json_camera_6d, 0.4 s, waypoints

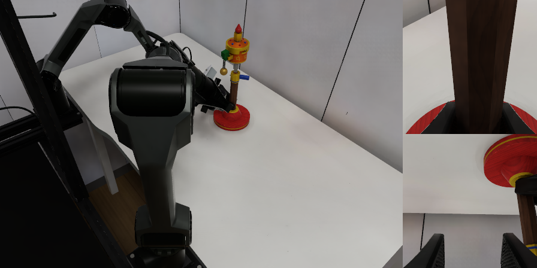R 38 -79 806, 46 28 84, -65 -53 54, 33. L 96 -99 1023, 92 40 0, -29 66 -69, 22. Camera 702, 0 -72 -69
{"right": {"position": [0.038, -0.079, 0.806], "rotation": [-0.598, 0.799, 0.061, -0.653, -0.530, 0.541], "gripper": 0.033}, "left": {"position": [0.096, -0.099, 1.023], "rotation": [0.278, -0.633, -0.722, -0.289, 0.662, -0.691], "gripper": 0.022}}

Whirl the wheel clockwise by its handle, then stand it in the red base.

{"right": {"position": [0.038, -0.078, 0.806], "rotation": [-0.598, 0.799, 0.060, -0.654, -0.529, 0.541], "gripper": 0.033}, "left": {"position": [0.096, -0.103, 1.018], "rotation": [0.260, -0.641, -0.722, -0.285, 0.664, -0.691], "gripper": 0.011}}
